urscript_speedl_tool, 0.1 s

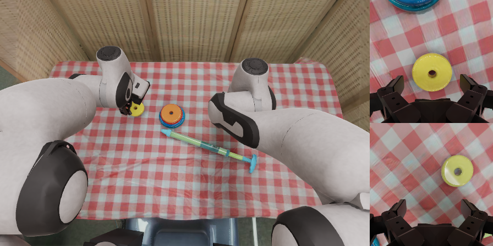R 194 780 338, 1 100 0, 75 -1 -67, 85. L -213 807 397, 0 100 -1, -37 -1 -93, 85. Camera 861, 1 93 36, 100 -1 0

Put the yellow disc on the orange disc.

speedl(in_tool([0.124, 0.144, 0.041, 0.00, 0.00, 0.00]), a=5) # right
rq_move(0) # right
speedl(in_tool([0.000, 0.000, 0.000, 0.00, 0.00, 0.00]), a=5) # left
rq_move(1) # left
